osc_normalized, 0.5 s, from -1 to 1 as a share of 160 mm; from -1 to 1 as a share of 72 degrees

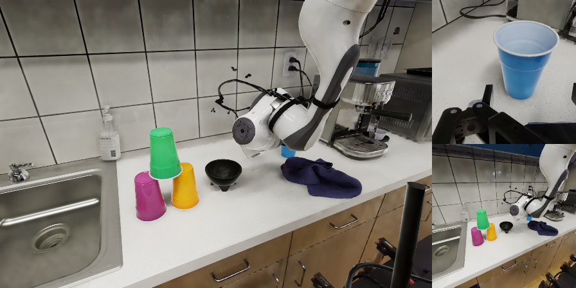R 636 -178 100, 44 -80 -41, -87 -49 1, 87. Camera 46 371 451, 82 -38 -43, -42 -91 -1

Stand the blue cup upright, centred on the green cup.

[0.027, -0.085, -0.062, 0.000, 0.000, 0.000, -1.00]
